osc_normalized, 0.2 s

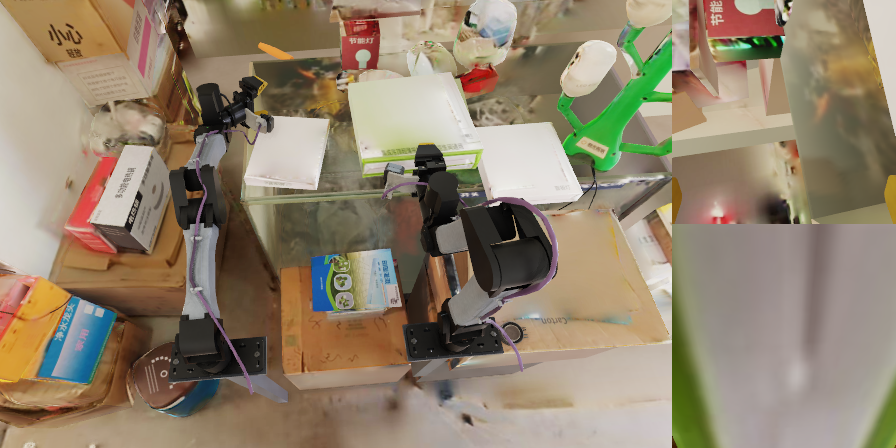R 400 -239 153, 100 -2 -9, 9 1 100, 47. L 709 154 69, 67 -71 -21, -13 17 -98, 93. Camera -168 -7 896, 47 -2 -88, -8 -100 -2

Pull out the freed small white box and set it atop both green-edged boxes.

[0.002, -0.001, 0.000, 0.000, 0.000, 0.000, 0.91, -0.068, -0.089, 0.002, -0.006, -0.009, -0.109, -1.00]
